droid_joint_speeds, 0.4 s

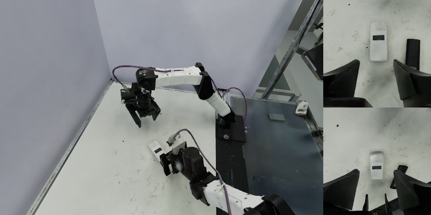R joints 23 130 135 -91 14 69, 402 -143 152, 15 -19 -97, -72 -69 2, 68. L joints -52 87 36 26 -7 -3, 270 -5 96, 65 -64 -42, -70 -71 -1, 71. Camera 234 381 826, 12 -67 -73, -98 -19 1

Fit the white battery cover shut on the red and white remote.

[0.00, 0.00, 0.00, 0.00, 0.00, 0.00, 0.25, 0.01, 0.00, 0.00, -0.01, 0.01, 0.00, 0.20]
